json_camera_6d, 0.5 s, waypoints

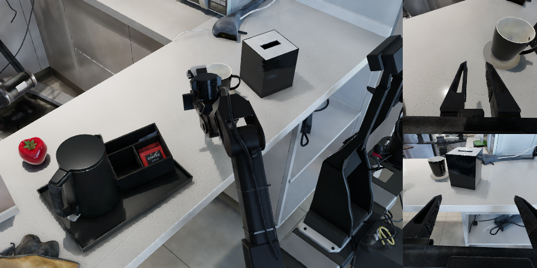R 507 -150 1271, -73 -45 51, 68 -48 55, 101. L -13 -124 1304, -20 -40 89, 98 -17 14, 25. Camera 972, 0 -70 -71
{"right": {"position": [0.507, -0.150, 1.271], "rotation": [-0.001, -0.750, -0.661, 0.685, -0.482, 0.546], "gripper": 0.101}, "left": {"position": [-0.013, -0.124, 1.304], "rotation": [-0.093, -0.900, -0.425, 0.976, -0.166, 0.140], "gripper": 0.025}}

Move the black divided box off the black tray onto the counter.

{"right": {"position": [0.507, -0.150, 1.271], "rotation": [0.000, -0.751, -0.661, 0.686, -0.481, 0.546], "gripper": 0.101}, "left": {"position": [-0.106, 0.006, 1.185], "rotation": [-0.274, -0.952, -0.138, 0.913, -0.302, 0.273], "gripper": 0.024}}
